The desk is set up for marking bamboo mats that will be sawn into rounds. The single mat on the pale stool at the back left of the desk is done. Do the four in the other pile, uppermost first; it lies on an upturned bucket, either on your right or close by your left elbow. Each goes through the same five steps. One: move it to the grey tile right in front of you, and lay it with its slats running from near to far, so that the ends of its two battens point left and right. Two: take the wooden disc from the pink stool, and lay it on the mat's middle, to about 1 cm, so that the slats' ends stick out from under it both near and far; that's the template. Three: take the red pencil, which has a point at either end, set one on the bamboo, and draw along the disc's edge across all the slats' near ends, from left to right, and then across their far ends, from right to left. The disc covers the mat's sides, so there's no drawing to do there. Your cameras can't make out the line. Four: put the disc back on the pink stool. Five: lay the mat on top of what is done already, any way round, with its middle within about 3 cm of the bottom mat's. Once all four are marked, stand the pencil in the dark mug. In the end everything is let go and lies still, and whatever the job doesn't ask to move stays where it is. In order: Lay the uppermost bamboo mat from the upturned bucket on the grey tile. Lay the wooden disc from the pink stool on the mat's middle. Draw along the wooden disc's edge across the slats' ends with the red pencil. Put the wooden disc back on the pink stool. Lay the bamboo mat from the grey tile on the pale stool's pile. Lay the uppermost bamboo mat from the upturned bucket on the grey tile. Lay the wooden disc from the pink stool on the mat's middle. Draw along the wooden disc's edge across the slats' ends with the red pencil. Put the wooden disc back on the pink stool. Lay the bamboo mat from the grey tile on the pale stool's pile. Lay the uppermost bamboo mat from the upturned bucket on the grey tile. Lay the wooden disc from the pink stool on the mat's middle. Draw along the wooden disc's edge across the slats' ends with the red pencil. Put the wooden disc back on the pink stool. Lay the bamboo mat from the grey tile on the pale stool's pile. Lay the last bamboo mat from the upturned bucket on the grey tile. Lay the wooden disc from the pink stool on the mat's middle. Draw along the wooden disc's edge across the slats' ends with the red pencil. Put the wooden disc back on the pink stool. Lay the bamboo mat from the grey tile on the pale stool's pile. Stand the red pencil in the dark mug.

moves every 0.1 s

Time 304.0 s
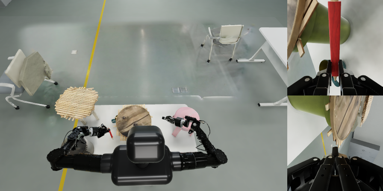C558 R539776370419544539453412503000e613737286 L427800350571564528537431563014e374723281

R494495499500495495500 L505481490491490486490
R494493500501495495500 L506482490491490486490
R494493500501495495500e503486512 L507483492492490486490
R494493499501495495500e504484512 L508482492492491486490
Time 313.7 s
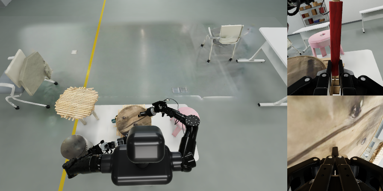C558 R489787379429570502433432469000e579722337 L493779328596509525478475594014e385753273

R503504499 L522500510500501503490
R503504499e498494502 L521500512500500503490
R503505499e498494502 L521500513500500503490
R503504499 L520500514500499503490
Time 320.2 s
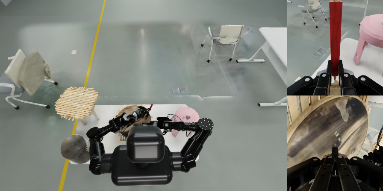C558 R494779353432570521427433488000e595713328 L513777391574538555443492582014e413750324

R485512497e482500514 L500502500
R485513496499500499500e481499514 L500503500
R489503499 L500502499
R496506499 L501503499
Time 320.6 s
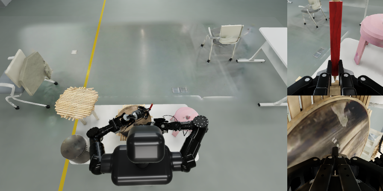C558 R489783352432571520427433489000e590713332 L513777391574538555443491582014e413750324

R501510500 L501504499e499495503
R502511500 L501505499e498494503
R501508500e496497502 L499501501
R501507500e496496503 L499501501
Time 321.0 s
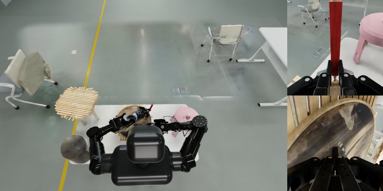C558 R490787352432571520426433490000e589714332 L513779391574538555443492582014e413749324

R501505501 L499503500
R502506500 L499504500
R502507500 L500504500
R502506500 L500504500
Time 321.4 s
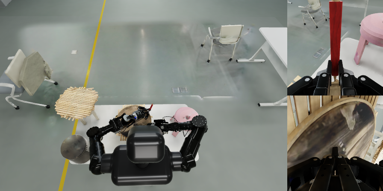C558 R490787352431570521427432488000e589714333 L513779391574537555443491582014e413749324

R503505499 L500504499
R504505499 L499504498
R504505499 L499504498
R504505499 L499504498
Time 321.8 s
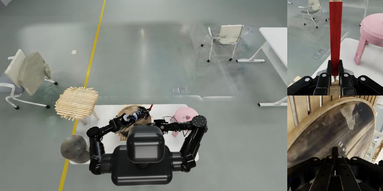C558 R490787352431570521427432488000e589714333 L513779391574537555443491582014e413749324

R504505499 L499503499
R504505499 L499503499
R504505499 L500503499
R504505499 L500503499
R504505499 L499503499
R504505499 L499503499
R504505499 L500503499
R504505499 L500503499
R504505499 L494502506498498501490
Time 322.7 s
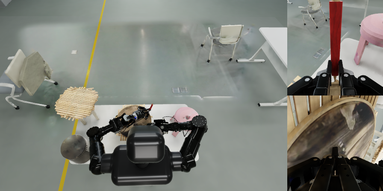C558 R490787352431570521427432488000e589714333 L513779391574537555443492582014e413749324

R504505499 L489501514497496501490
R504505499 L484502520497494501490
R504505499 L482502522497493501490
R504505499 L480502521497493501490
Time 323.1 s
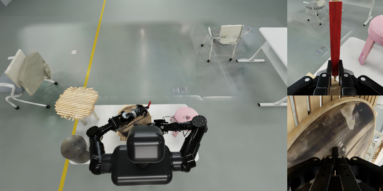C558 R490787352431570521427432488000e589714333 L508779398571540559438496578014e413748325

R504505499 L478502520498493501490
R504505499 L477502519498493501490
R504505499 L477502518497493500490
R504505499 L475502516498493500490
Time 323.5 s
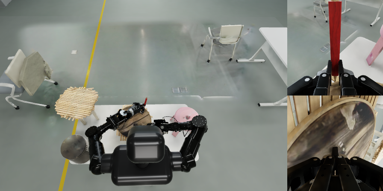C558 R490787352431570521427432488000e589714333 L500779404566541563431499573014e411747324

R504505499 L474502515498493500490
R504505499 L474502513498493500490e489493498
R504505499 L474502512498493500490e489493498
R504505499 L472502511499494500490
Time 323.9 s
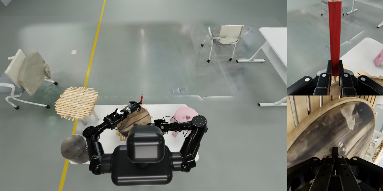C558 R490787352431570521427432488000e589714333 L491779408561542567426502567014e407745323

R504505499 L472502509499494499490
R504505499 L472502506498494499490
R504505499 L473502505498494499490
R504505499 L472502504498494499490
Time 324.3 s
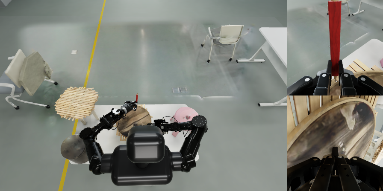C558 R490787352431570521427432488000e589714333 L482779410557542570421505561014e403745321

R504505499e498496502 L472502503499494499490
R504505499e498496502 L472502501499494499490
R504505499 L472502499499495499490
R503505499 L472502498498495499490
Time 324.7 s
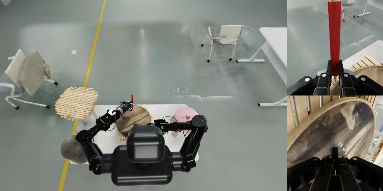C558 R490787352431570521428432488000e588713333 L473779410554542573418507556014e398745317

R503505499 L472502497498495498490
R504505499 L473502495499494499490
R504505499 L474502494499495499490
R504505499 L475502492499495499490
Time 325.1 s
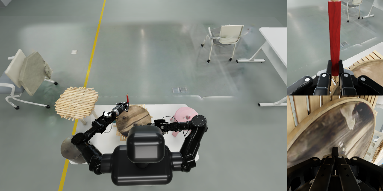C558 R490787352431570521428432488000e588713333 L462779407550542576414511550014e392744311

R504505499 L474502491499495499490
R504505499 L475502489498495498490
R504505499 L475502489498495498490
R504505499 L476502487499496499490
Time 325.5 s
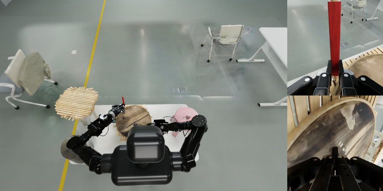C558 R490787352431570521428432488000e588713333 L454780403547542578412514545014e387743304

R504505499 L477502486499496499490
R504505499 L478502485499496499490
R504505499 L479502484499496499490
R504505499 L480502482499496498490
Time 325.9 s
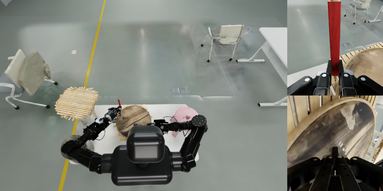C558 R490787352431570521428432488000e588713333 L447780396544541580410517541014e382740297

R504505499 L481502482499496498490
R503494500 L482502481498496499490
R501482501 L483502480498497499490
R508479506 L486495485
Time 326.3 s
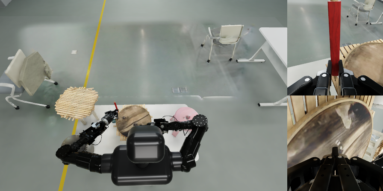C558 R490784352432571520427433489000e589711332 L441780389542542581409520537014e378736290

R516485508 L489490490499498499490
R520491509 L492486495
R514493507 L495488497
R512495506 L496488499
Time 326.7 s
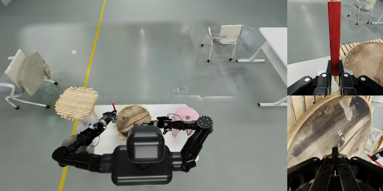C558 R496780354432571520426433489000e594707329 L438777386541542581409521535014e376732287

R510496505 L497488500
R509497505 L497488500
R508498504 L498489500
R508498504 L498490500
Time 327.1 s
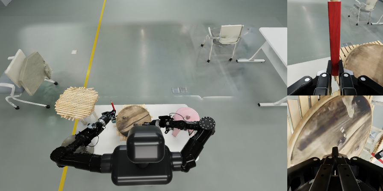C558 R499779355432571520427433489000e596706327 L437774385541542581409521535014e375729285

R508498504 L498490500
R509498505 L498489500501500499490
R506499503 L499492501
R503500503 L500495501
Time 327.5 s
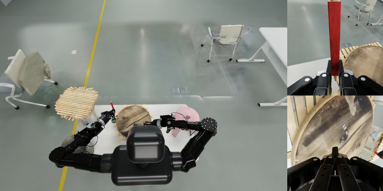C558 R501779356432571520427433489000e598705325 L436772385541542581409522535014e375727285

L501496501
L501496501
L501496501
L501496501
L500497501
L500498501
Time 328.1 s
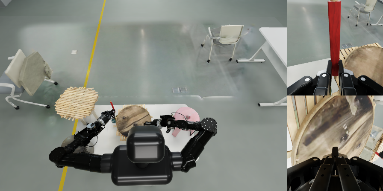C558 R501779356432571520426433489000e598705325 L436771385541542581409522535014e375727285

hold
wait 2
R501499502500501501514 L498503499502504505490
R502498504499502503506 L495506498504508509490
R503498505498502503505 L491511498505510512490
